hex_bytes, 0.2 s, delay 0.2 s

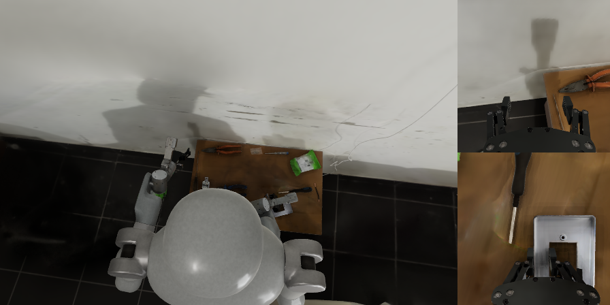R 256 1407 204, 51 84 20, 25 8 -97, 20. L -227 1249 432, 18 61 77, 97 0 -23, 69. Camera 1435, 0 95 32, 100 0 0

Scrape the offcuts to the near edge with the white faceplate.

81D8148477F8789807FFF800800800800800800000
